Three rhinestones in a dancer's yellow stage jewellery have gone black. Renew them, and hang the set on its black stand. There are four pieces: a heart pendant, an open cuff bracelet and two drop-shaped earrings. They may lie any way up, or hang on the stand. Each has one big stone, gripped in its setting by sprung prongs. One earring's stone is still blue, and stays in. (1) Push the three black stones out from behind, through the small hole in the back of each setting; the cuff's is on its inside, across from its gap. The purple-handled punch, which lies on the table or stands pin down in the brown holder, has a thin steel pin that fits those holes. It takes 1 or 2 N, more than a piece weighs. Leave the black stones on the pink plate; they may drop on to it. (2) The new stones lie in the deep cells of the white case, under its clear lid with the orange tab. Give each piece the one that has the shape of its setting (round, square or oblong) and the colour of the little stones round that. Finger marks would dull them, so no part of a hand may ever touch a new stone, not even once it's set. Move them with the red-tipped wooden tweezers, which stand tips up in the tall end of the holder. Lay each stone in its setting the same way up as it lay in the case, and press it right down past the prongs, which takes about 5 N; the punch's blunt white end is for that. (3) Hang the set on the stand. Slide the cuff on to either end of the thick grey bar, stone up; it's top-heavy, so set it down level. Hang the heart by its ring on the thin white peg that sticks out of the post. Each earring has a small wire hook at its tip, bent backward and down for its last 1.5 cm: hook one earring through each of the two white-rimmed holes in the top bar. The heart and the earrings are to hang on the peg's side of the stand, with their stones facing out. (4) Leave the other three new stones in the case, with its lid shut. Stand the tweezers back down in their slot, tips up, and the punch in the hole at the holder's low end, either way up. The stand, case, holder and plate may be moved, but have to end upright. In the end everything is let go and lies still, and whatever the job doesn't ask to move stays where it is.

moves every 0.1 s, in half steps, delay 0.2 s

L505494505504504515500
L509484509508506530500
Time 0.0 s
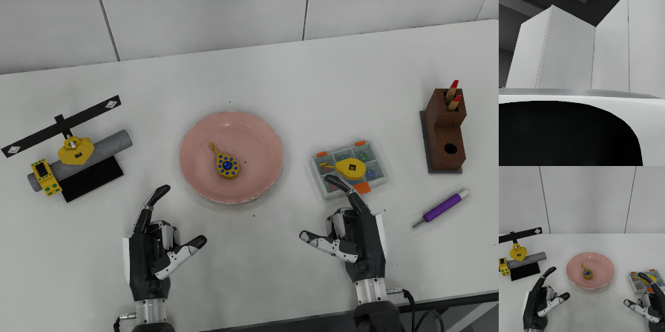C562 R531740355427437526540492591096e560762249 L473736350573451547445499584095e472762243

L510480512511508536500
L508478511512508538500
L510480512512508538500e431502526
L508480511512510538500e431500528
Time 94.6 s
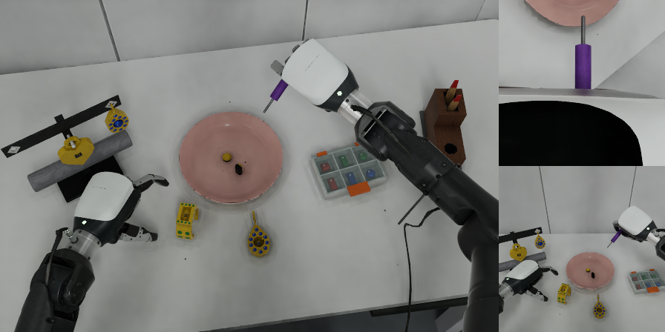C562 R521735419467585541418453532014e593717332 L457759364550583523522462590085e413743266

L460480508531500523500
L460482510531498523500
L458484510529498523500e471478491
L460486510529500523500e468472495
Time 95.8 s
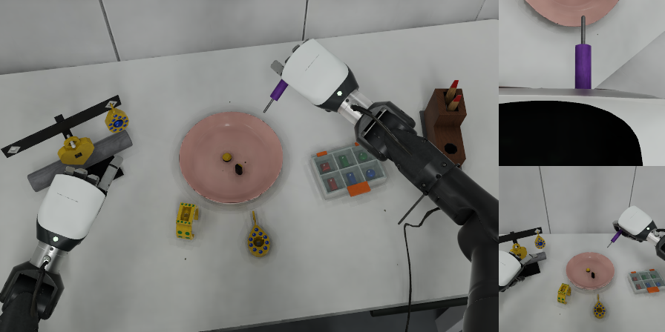C562 R521735419467585541418453532014e593717332 L437747372512563577551429549085e406737264

L469486517518498513500
L478492513511500508500
L484494512507500505500
L486494514507500505500
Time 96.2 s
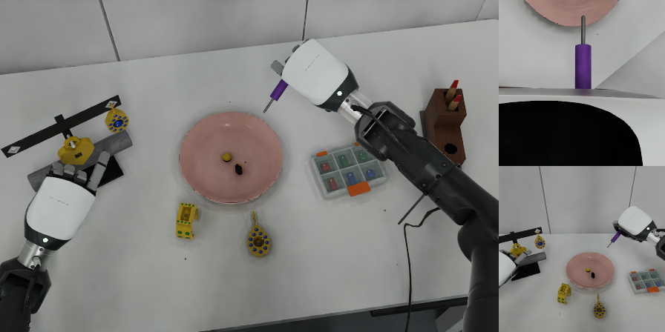C562 R521735419467585541418453532014e593717332 L431745375507553585557429540085e405735267

L486494514507498505500
L486494514507498505500
L490496515507500505500
L490496515505500505500
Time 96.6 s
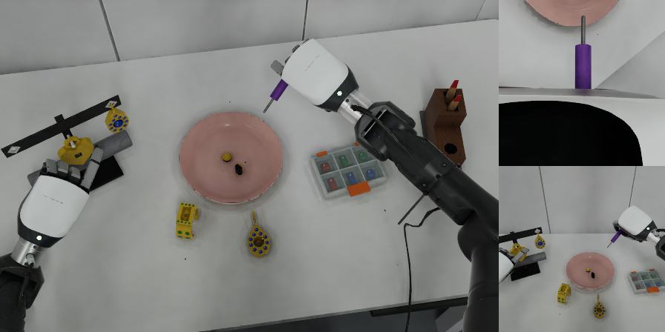C562 R521735419467585541418453532014e593717332 L428744377504549587560429536085e405734270

L492496511
L497496506
hold
hold
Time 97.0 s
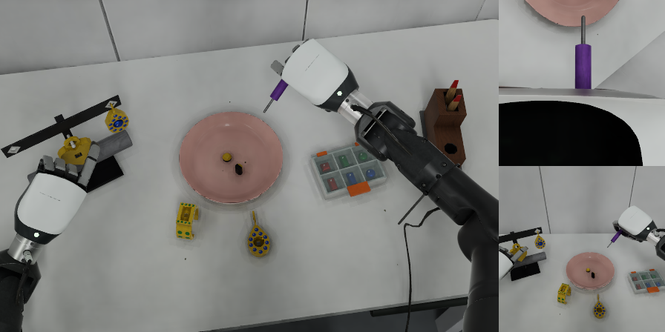C562 R521735419467585541418453532014e593717332 L427744378504547588562430535085e405734272

hold
L496500514
L490502523
L490500525500498498500
L497498518
L500498514
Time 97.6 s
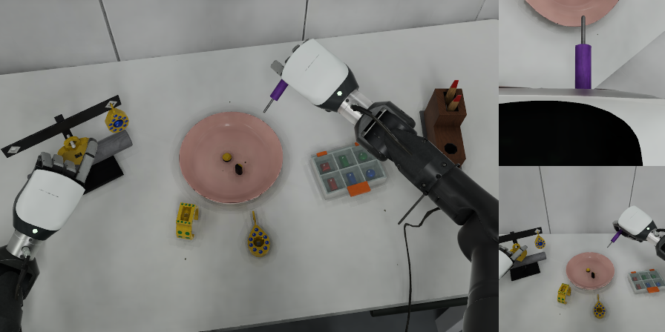C562 R521735419467585541418453532014e593717332 L425744381502546589561429535085e406733274

L498500514
L496502515
L498500510
L500500510
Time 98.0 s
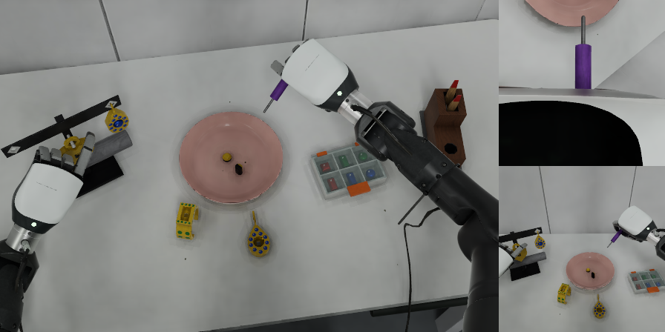C562 R521735419467585541418453532014e593717332 L424744384502546589561429535085e407733277

L498502514
L498502510
L501500506500500500487
L502498502500500500487
